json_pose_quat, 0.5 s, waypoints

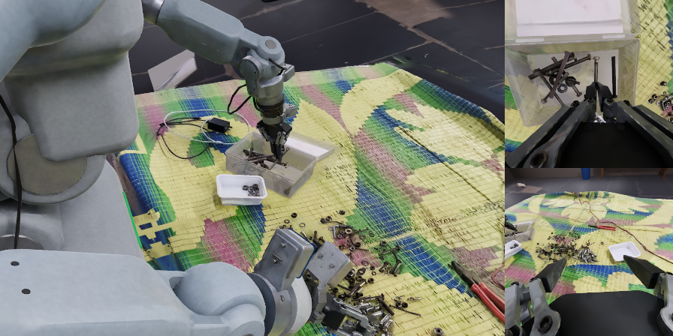R 295 -318 234, 77 24 -59, 29 -96 -2, 101. L 465 253 71, 16 0 -99, 50 -86 8, 5. Camera -22 -692 809, 32 74 -59, 92 -40 0
{"right": {"position": [0.295, -0.318, 0.234], "rotation": [0.074, -0.882, -0.127, -0.449], "gripper": 0.101}, "left": {"position": [0.465, 0.253, 0.071], "rotation": [0.022, 0.962, 0.263, 0.077], "gripper": 0.005}}

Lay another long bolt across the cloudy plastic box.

{"left": {"position": [0.494, 0.233, 0.056], "rotation": [0.043, 0.958, 0.282, 0.029], "gripper": 0.000}}
